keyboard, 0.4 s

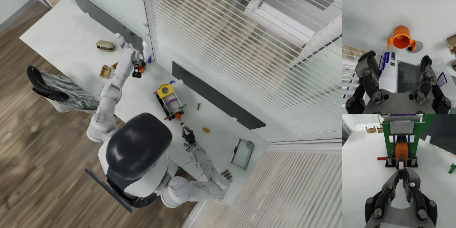R 109 1235 168, -47 3 88, 88 0 47, 8. L -256 1210 686, 4 98 20, -99 1 15, 91. Camera 1312, 1 98 22, 100 -1 0

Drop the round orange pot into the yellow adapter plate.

R> a4 r1 w9 i1 l1 x8 L> d1
